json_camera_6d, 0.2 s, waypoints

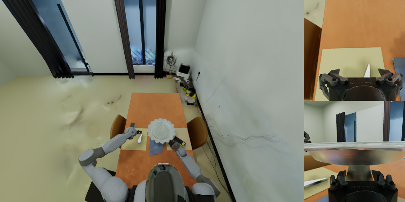R 104 364 1300, -63 -52 57, 77 -46 44, 67. L -175 348 1283, 4 24 97, 100 4 -5, 102. Camera 1300, -1 -70 -72
{"right": {"position": [0.104, 0.364, 1.300], "rotation": [-0.036, -0.720, -0.693, 0.774, -0.459, 0.436], "gripper": 0.067}, "left": {"position": [-0.175, 0.348, 1.283], "rotation": [0.054, -0.969, 0.239, 0.998, 0.043, -0.053], "gripper": 0.102}}

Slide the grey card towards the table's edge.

{"right": {"position": [0.105, 0.362, 1.299], "rotation": [-0.033, -0.717, -0.696, 0.776, -0.458, 0.435], "gripper": 0.026}, "left": {"position": [-0.175, 0.348, 1.283], "rotation": [0.054, -0.969, 0.240, 0.998, 0.042, -0.054], "gripper": 0.102}}
